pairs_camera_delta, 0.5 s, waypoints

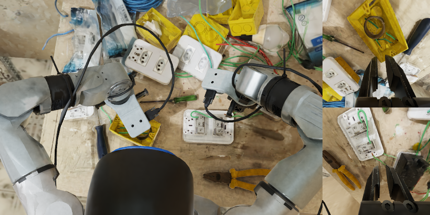R 174 -3 829, 0 31 95, 41 -87 28, 12. L -82 6 846, 4 34 94, -86 50 -14, 12. Camera 883, 0 -30 -95

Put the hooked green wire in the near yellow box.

R: position x=+0 y=+0 z=+0 rotation rx=+0.0 ry=-0.3 rz=+0.2 grip=-1 | L: position x=-55 y=-35 z=+18 rotation rx=+1.4 ry=-13.0 rz=-30.9 grip=-1
